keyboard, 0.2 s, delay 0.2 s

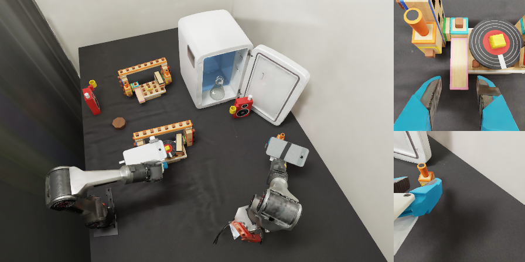R 407 976 517, 38 50 78, 90 -1 -43, 55. L -163 970 391, -14 87 48, 96 0 28, 54. Camera 1030, 1 86 51, 100 -1 0

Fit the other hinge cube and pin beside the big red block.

R> d3 f11 w6
